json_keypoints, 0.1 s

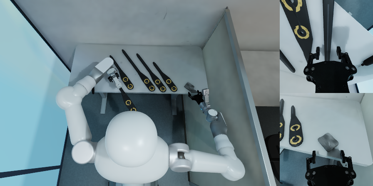R 491 -457 48, 86 24 -45, 27 -96 0, 70. L 574 196 59, 14 -3 -99, -58 81 -10, 47. Camera -4 -19 1202, 38 0 -93, 5 -100 2
{"right": {"points": [388.2, -486.6, 102.1, 479.1, -413.9, 48.3, 503.7, -500.8, 48.3]}, "left": {"points": [557.9, 199.8, 177.7, 554.9, 223.0, 55.4, 593.4, 168.9, 62.3]}}

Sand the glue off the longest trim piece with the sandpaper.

{"right": {"points": [399.8, -483.7, 109.2, 485.9, -410.7, 48.5, 512.0, -496.9, 48.7]}, "left": {"points": [548.6, 191.6, 168.2, 548.2, 210.3, 46.1, 581.3, 162.8, 52.6]}}
